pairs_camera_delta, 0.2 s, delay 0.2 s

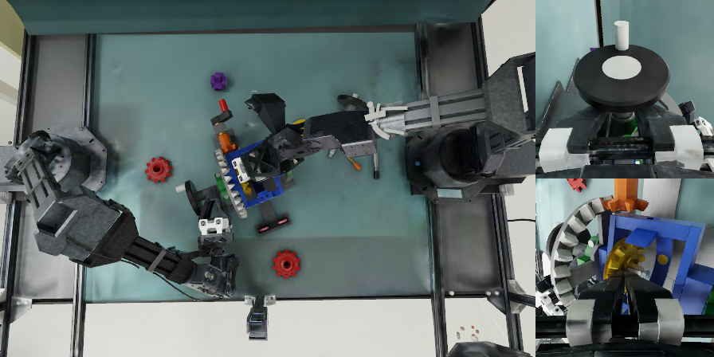R -40 -9 689, -58 31 76, 73 -23 65, 0. L -119 29 709, -11 -98 14, 1 -14 -99, 21. Camera 797, 2 -16 -99

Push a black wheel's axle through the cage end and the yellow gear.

R: position x=+11 y=-5 z=-22 rotation rx=+0.0 ry=-0.4 rz=-0.3 | L: position x=+0 y=+2 z=+2 rotation rx=+0.2 ry=+0.0 rz=+0.9 grip=-4
